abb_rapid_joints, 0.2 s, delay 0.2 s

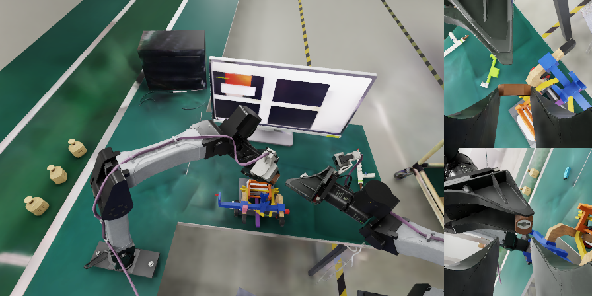R joints 50 79 38 43 -11 66, 229 -50 266, 49 87 2, 38 -18 -91, 35. L joints -47 104 96 -37 49 65, 242 -2 254, -24 -85 -47, -79 45 -41, 33. Camera -141 80 869, 60 11 -79, 18 -98 0
T_ROB_R: MoveAbsJ [49.5,79.4,37.8,43.1,-11.5,65.7], vmax, fine, tool0;
T_ROB_R: g_MoveTo 34.7;
T_ROB_L: MoveAbsJ [-47.1,104.4,96.5,-37.4,49.0,65.2], vmax, fine, tool0;
T_ROB_L: g_MoveTo 32.8;

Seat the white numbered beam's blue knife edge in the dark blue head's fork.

T_ROB_R: MoveAbsJ [47.2,68.6,30.4,38.4,-13.4,65.7], vmax, fine, tool0;
T_ROB_R: g_MoveTo 34.3;
T_ROB_L: MoveAbsJ [-47.2,104.0,96.0,-36.7,49.4,65.3], vmax, fine, tool0;
T_ROB_L: g_MoveTo 0.0;
